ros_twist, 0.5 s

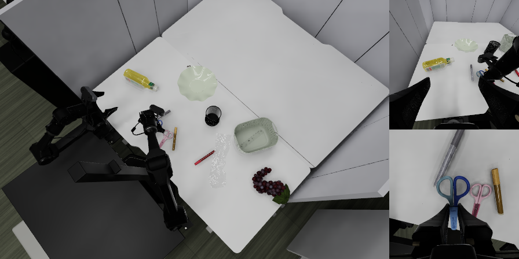R 193 123 62, 2 4 -100, 40 -92 -3, 16. L 100 308 250, 85 -2 -53, 0 -100 3, 100. Camera 77 -315 1392, 20 21 -96, 75 -66 1

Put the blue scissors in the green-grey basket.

right_twist: {linear: {x: 0.156, y: -0.185, z: 0.085}, angular: {x: 0.04, y: -0.01, z: -0.71}}
right_gripper: {position: 0.002}
left_twist: {linear: {x: 0.000, y: 0.000, z: 0.000}, angular: {x: 0.00, y: 0.00, z: 0.00}}
left_gripper: {position: 0.100}
